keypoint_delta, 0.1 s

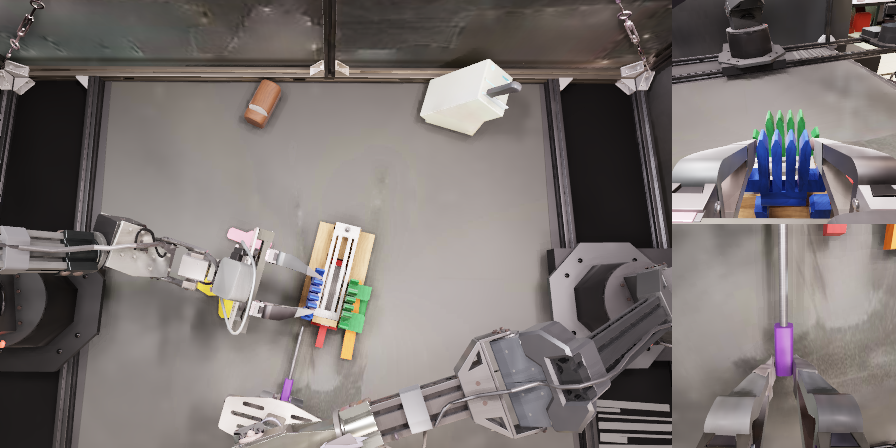R -71 738 -152, 2 100 -1, 97 -2 -24, 13. L -26 660 17, 94 25 -23, -25 5 -97, 44. Camera 769, 2 98 18, 100 -2 0

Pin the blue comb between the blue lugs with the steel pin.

R500503501514500498489500504 L494509500508508544486513460
